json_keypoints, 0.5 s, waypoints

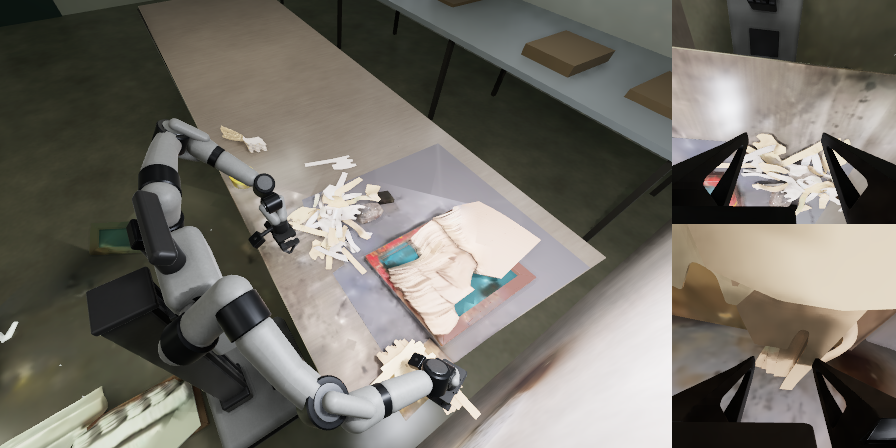R 469 -509 33, 9 -29 -95, 94 34 -1, 72. L 277 155 112, 0 0 -100, -8 100 0, 90. Camera 108 -475 1046, 32 52 -80, 86 -52 1
{"right": {"points": [458.1, -474.9, 147.5, 426.0, -524.7, 33.5, 512.2, -493.8, 32.5]}, "left": {"points": [277.1, 154.3, 232.3, 272.4, 209.4, 112.5, 281.4, 100.2, 112.1]}}

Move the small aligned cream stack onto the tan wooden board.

{"right": {"points": [457.3, -475.0, 137.5, 445.3, -516.8, 22.8, 493.2, -499.3, 22.8]}, "left": {"points": [277.0, 154.3, 232.2, 272.2, 209.6, 112.4, 281.2, 99.9, 111.9]}}
